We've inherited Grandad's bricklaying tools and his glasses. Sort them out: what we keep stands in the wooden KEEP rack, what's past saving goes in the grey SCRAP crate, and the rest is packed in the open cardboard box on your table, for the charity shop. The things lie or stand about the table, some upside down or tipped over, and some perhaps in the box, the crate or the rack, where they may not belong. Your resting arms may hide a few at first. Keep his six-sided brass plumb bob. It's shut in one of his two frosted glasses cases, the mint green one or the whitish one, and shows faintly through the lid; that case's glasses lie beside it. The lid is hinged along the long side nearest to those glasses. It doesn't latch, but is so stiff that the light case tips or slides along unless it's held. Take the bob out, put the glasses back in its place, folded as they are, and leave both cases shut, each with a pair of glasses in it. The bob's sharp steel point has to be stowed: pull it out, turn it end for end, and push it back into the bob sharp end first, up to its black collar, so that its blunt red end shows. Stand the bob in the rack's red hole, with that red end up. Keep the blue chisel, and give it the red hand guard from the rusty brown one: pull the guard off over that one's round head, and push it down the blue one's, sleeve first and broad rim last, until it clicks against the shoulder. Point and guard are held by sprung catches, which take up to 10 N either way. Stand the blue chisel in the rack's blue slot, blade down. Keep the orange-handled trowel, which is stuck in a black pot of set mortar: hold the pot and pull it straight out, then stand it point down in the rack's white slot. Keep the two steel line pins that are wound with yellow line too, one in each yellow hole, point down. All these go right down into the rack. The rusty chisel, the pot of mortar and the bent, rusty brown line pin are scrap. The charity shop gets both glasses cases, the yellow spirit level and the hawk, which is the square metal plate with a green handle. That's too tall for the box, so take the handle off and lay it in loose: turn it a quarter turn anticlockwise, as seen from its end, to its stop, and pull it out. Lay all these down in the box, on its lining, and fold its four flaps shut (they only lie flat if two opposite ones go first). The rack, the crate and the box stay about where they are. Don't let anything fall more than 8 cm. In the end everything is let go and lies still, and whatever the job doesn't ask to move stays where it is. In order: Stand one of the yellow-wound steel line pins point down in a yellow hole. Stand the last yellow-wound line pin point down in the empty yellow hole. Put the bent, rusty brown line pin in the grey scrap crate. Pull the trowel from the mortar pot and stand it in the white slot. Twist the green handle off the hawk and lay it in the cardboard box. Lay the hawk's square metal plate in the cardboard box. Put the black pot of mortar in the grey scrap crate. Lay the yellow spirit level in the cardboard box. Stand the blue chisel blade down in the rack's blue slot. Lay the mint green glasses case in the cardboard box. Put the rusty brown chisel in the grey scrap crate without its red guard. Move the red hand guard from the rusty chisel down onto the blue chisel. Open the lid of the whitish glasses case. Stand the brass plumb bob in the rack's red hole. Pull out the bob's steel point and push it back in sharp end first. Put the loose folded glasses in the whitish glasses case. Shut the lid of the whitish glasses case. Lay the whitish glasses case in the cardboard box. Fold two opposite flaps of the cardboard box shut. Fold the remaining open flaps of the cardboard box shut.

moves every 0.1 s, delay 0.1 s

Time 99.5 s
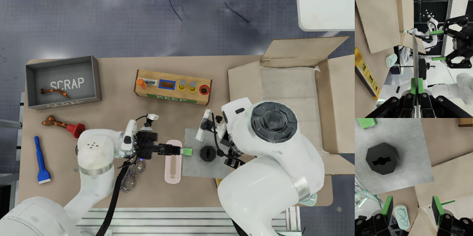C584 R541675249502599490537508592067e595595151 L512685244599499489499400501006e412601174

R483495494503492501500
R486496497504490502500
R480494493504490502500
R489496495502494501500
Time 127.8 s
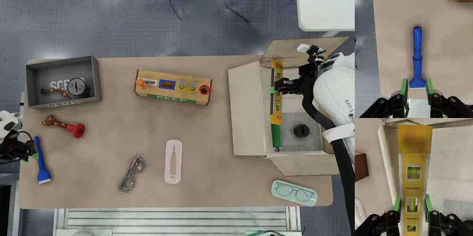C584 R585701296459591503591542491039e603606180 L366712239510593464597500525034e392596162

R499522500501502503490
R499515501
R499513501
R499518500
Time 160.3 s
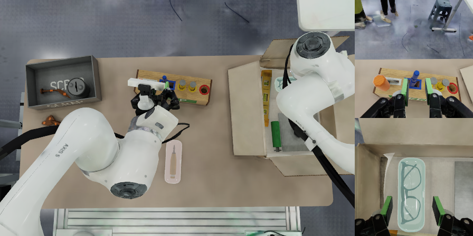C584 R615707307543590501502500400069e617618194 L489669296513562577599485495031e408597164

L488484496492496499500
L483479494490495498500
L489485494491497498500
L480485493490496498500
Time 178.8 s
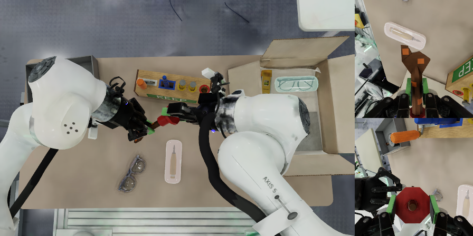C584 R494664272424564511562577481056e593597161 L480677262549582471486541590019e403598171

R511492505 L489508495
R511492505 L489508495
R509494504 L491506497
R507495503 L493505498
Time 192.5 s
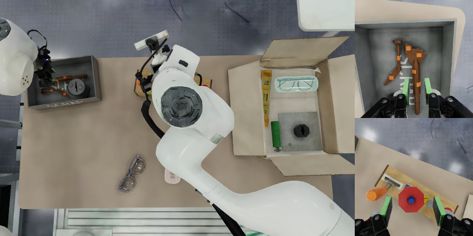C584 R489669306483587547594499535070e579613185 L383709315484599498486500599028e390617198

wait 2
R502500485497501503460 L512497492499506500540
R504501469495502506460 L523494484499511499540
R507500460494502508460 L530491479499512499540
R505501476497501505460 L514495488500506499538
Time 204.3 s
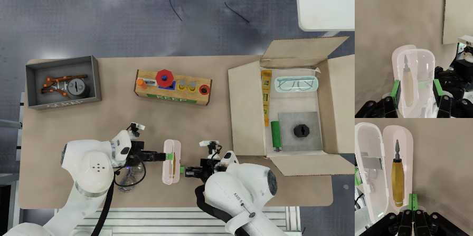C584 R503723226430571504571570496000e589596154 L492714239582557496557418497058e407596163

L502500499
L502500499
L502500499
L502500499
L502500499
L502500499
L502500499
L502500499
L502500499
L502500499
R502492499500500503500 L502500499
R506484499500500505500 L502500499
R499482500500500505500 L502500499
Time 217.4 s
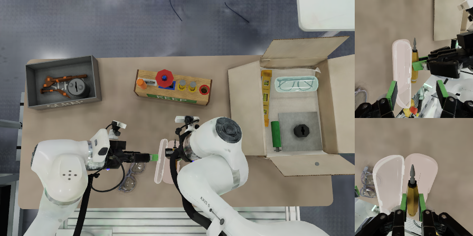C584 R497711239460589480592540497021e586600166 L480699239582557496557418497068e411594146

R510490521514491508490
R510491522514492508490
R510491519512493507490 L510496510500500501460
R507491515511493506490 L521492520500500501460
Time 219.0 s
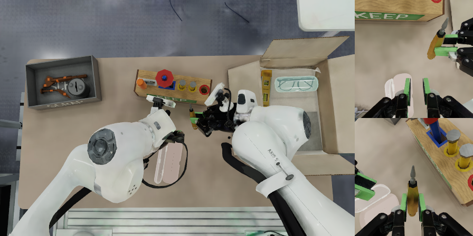C584 R514695274425565515551542575021e593599166 L500691260537592515592466483024e411596159

R508489524515491508490 L516494517516498509500
R509489524515491508490 L516495516518499506500
R509489523514491509490 L515495515518499505500
R509490523514490509490 L513495516519498503500
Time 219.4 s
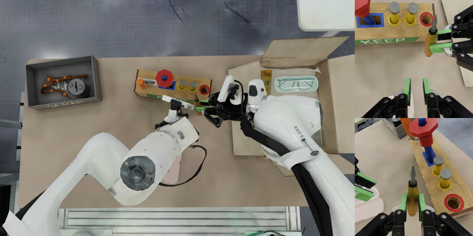C584 R518691284417553517536528589021e595601171 L506688267525589537596482478024e411597163

R509490524514490508490 L513495515519498502500
R510491525514491508490 L513495513519499500500
R509490524514491508490 L512495513519499499500
R509499522512492508490 L512495513519500498500
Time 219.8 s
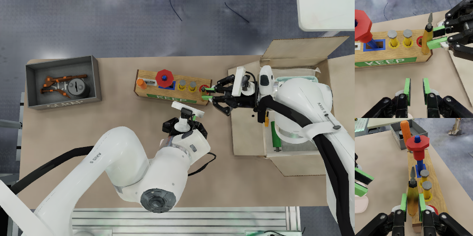C584 R523687294408538514518509598021e599606181 L512686274522574563597492476024e413598167

R509507521511492507490 L512496512519500498500
R504507512506496504490 L511495512519500498500
R500500505 L511495511519499497500
R497494499 L511495510519500496500
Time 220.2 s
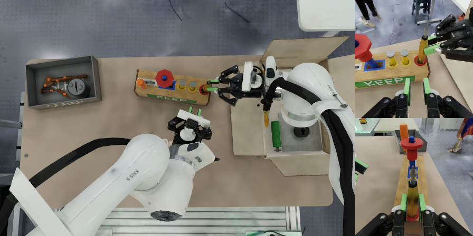C584 R525690300405531510511501599021e601612189 L515684278523557579597497474024e414600170

R498496499 L510497510519500496500
L509497509519500496500
L508497509519500496500
L507499508512501497500
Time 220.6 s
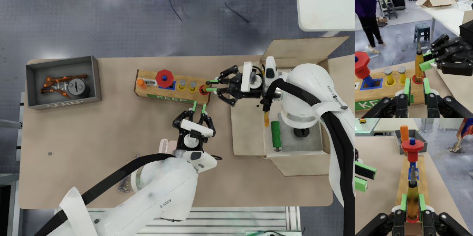C584 R525689299406531511512501599021e601611188 L519682283525528593597500474024e418602174

L505501508506501498500
L503499509
L503499507503500499500
L504501505503500499500
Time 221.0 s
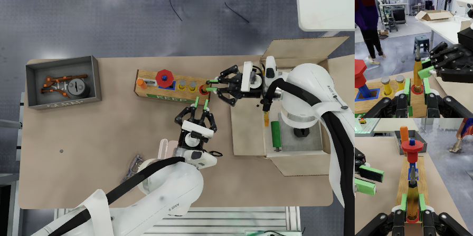C584 R525689299406531511512501599021e601611188 L521682287526522594596500473024e419604177

L504501505504500499500
L504501506503500500500
L503500504
L502500501
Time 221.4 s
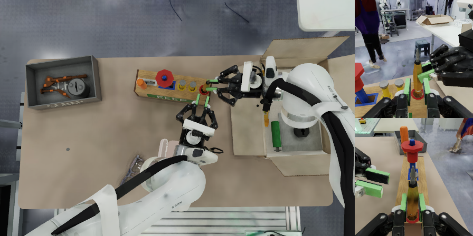C584 R525689299406531511512501599021e601611188 L521683289526518595596500474024e420606180

hold
hold
hold
hold
hold
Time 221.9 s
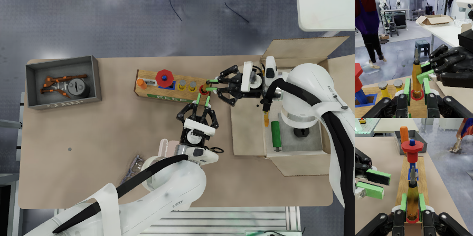C584 R525689299406531511512501599021e601611188 L522683289526518595596500474024e420606180

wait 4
R500504500
R500508501499500501490
R500512501
R500512501
R499510500
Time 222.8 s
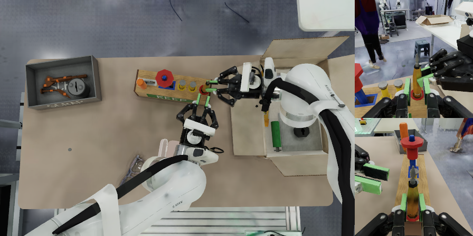C584 R525693300405530510511502599021e601612190 L522683289526518595596500474024e420606180

R499509500
R500508501
R500508501
R500507501
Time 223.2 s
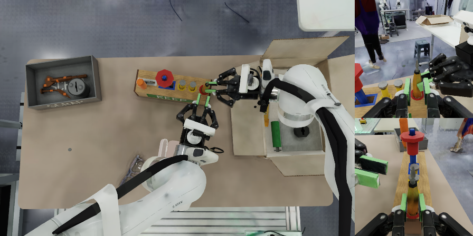C584 R525695299405530510511502599021e601613191 L522683289526518595596500474024e420606180

R500506500
R500506500
R500507500
R500507500
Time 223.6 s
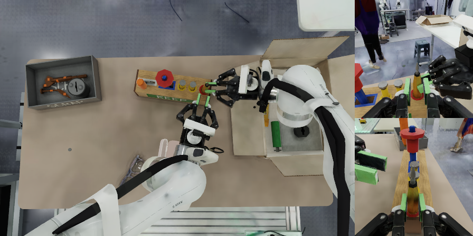C584 R525697299405530510511502599021e601614192 L522683289526518595596500474024e420606180

R500504500
hold
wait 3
L504501510
L507503518500500501500
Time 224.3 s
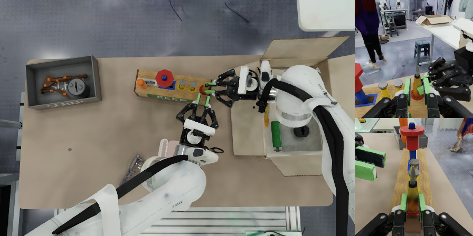C584 R525698300405530511512502599021e601615192 L522682289526518595596500474024e420606180

L508504519
L506505515
L505501511
L505502512
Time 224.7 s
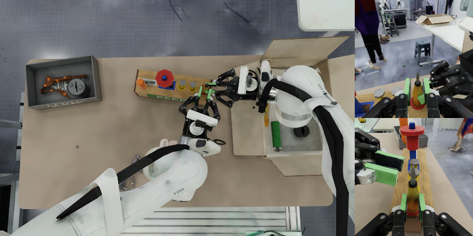C584 R525698299405530511512502599021e601614192 L524684296526518595596501474024e421609185

L504503509
L504502507
L503500506
L503501508
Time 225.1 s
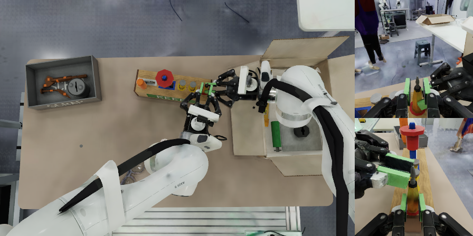C584 R525698299405530511512502599021e601614192 L525684299526518595596501474024e422612188

L503503509
L504503508
L503501505500501501476
L502500502500501501476
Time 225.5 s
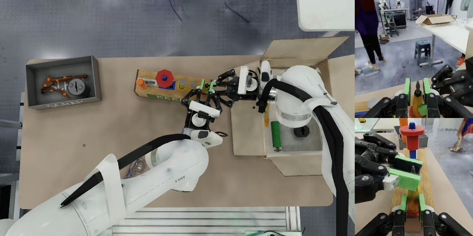C584 R525698299405530511512502599021e601614192 L526685302526518595596501473022e422613189

L501500501500500500479
L500500501500500500489
L500500501500500500493
L500500501500500500493
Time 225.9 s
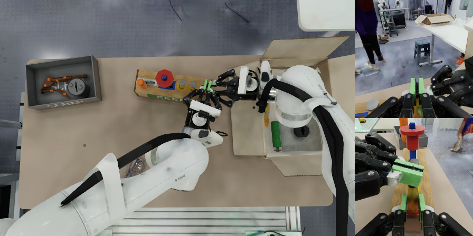C584 R525698300405530511512502599021e601614192 L526685302526518595596502473007e422613189

L500500501500500500493
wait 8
L500497500
L500495500
L500487500
L499481500
R500502499 L500475500
L500478499
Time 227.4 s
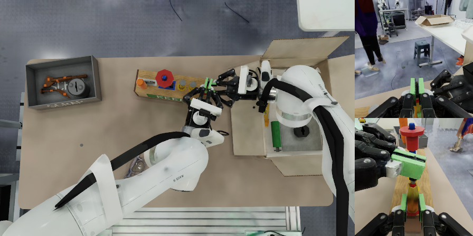C584 R525698299405530510512502599021e601614192 L526678302526518595596502473007e422612188

L500489498506504521493
L501498497512508543493
L501502497513509548493
L501500497513509548493
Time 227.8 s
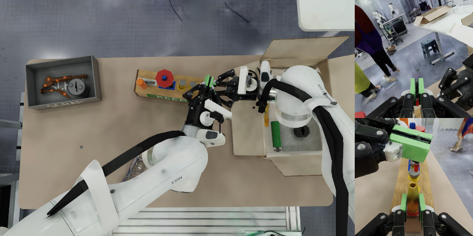C584 R525698299405530510511502599021e601614192 L526676303526518595584544468007e422610186

L500499497513509547493
L501499498514508547493
L502500498514509548493
L501499498513509548493
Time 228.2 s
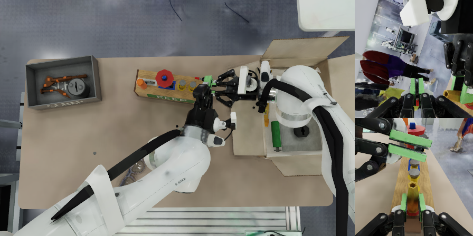C584 R525698299405530510511502599021e601614192 L526676302526517595526593476007e424610184

L500500498513508547493
L500499497513508547493
L501500497513509547493
L500499498513509547493
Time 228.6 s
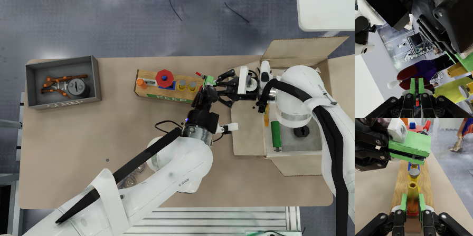C584 R525698299405530510511502599021e601614192 L526676302526518595453588497007e426610183

L500498498513509547493
L501499497514509548493
L501499497514509548493
L500499498513508547493
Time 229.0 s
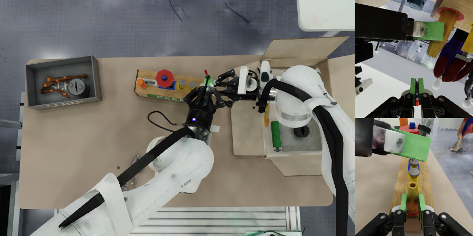C584 R525699299405530510512502599021e601614192 L526676302526518595405521523007e428610181

L500498497507504525493
L500498497501501505493
L500499497
L500500498
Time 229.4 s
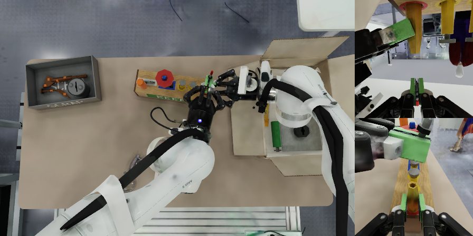C584 R525699299405530511512502599021e601614192 L526676303526518595404497527007e429610181

L501499497
L501499497
L500499498
hold
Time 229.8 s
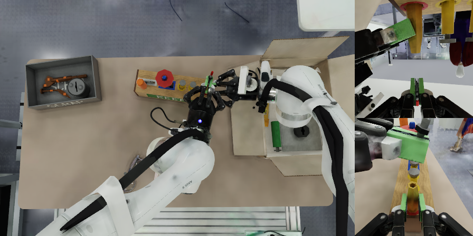C584 R525699299405530511512502599021e601614192 L526675302526518595404498527007e429610181

hold
hold
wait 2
R500500500500500500514
R500500500500500500510
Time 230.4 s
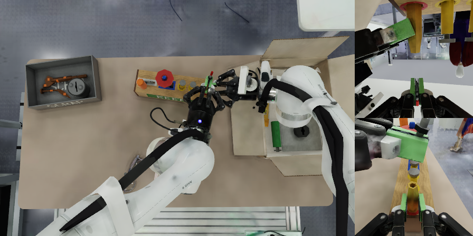C584 R525699299405530511512502599021e601614192 L526675302526518595404498527007e429610180

R500500500500500500510
R498499500
R497499500
hold
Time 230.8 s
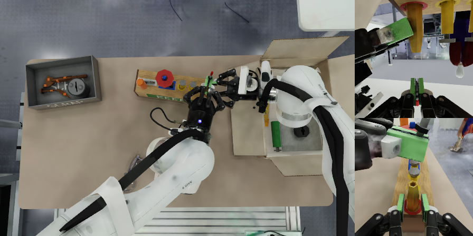C584 R525699299405530510511502599031e601614192 L526675302526518595404498527007e429610180

hold
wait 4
R511485499
R522470498
R524458497496499501493
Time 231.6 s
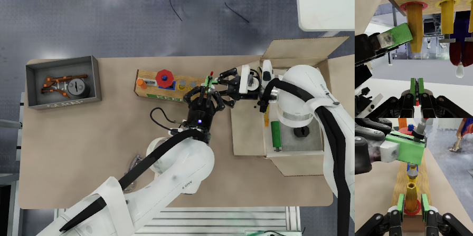C584 R527695300405530511512501599031e601614191 L526675302526518595404498527007e429610180

R517460497491499502493
R504463503487499504495
R500461506484500505500
R498460507483500506500
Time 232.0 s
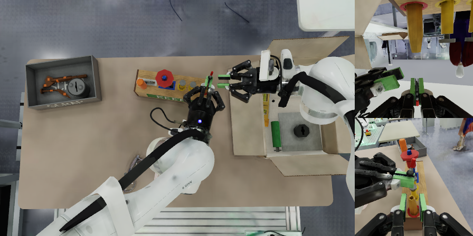C584 R532677300404527507512517598024e604610187 L526675302526518595404498527007e429610180

R499461508483500506500
R500479505491499503500
R501495502
R500505498
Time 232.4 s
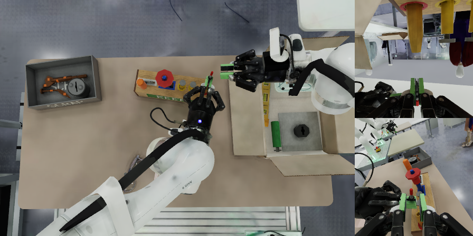C584 R532664303403522503511535593024e604611188 L526675302526518595404498527007e429610180

R500502499
hold
hold
R493502499501500500500
R488503499502500500500
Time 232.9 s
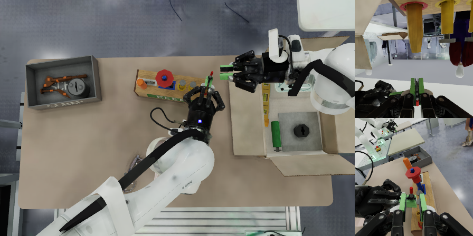C584 R532665303403522503510534593024e604611188 L526675302526518595404498527007e429610180

R486504499502500499500
R491502500
R494501500
R494502501
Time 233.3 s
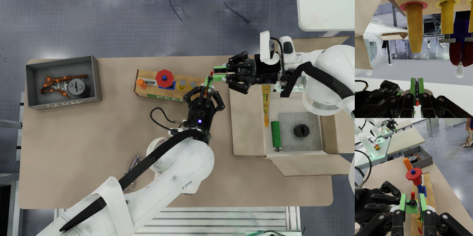C584 R527666302403523503510532594024e603611188 L526675302526518595404498527007e429610180

R492502501
R492502501
R493501501
R496501502
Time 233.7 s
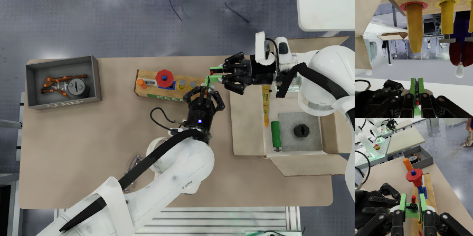C584 R524666302403523503510532594024e602611188 L526675302526518595404498527007e429610180

R498501502501500501475
R500500501501500501475
R500500501500500500478
R500499500500500500488
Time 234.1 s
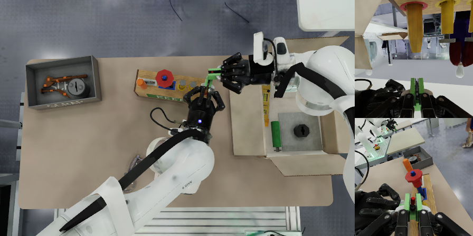C584 R524667302403523503510532594006e602611188 L526675302526518595404498527007e429609180

R500499500500500500493
R500499500500500500493
R500499500500500500493
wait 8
L500501500500500500515
L500501500500500500515
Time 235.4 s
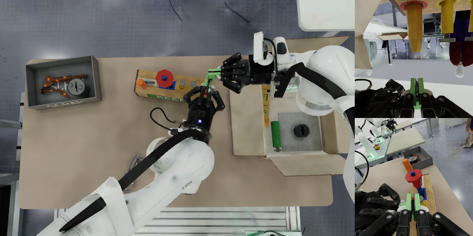C584 R524667303403523503510532594006e602611188 L526675302526518595404498527007e429609180

L500501500500500500515
R500502500 L500498501500500499506
R500503500 L500498501
R500502500
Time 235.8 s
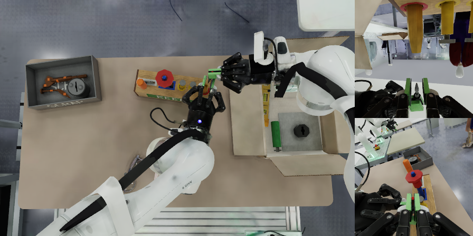C584 R524666302403523503510532594006e602611188 L526676302526518595404498527022e429609180

hold
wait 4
L497498489
L495496481
L493494478
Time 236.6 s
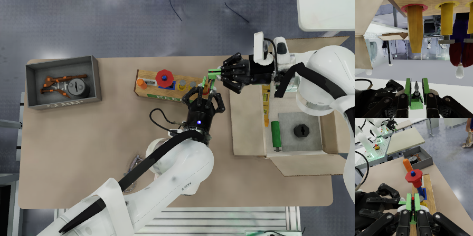C584 R524667302403523503510532594006e602611188 L525675298527518594404498528022e428608179

L495497488
L496500492
L497499492
L497497490
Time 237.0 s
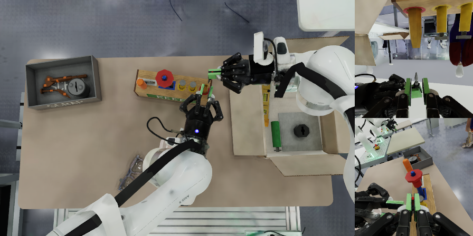C584 R524667302403523503510532594006e602611188 L524674294527518595404498528022e426605175

L496498491
L497499492
L497499493
L497498492
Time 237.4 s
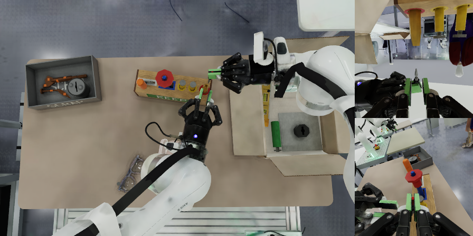C584 R524667302403523503510531594006e602611188 L523673291527518595404498528022e425604173

L497499493
L498499496
hold
hold
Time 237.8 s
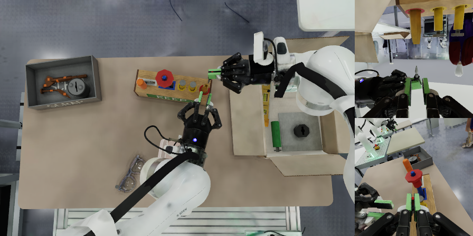C584 R524667302403523503510532594006e602611188 L523673289527518595404498528022e424603171

hold
R499506499505501498493 L490505490494495498540
R498512497510501496493 L480510479489490496540
R498511495508501496493 L483506480491492497540
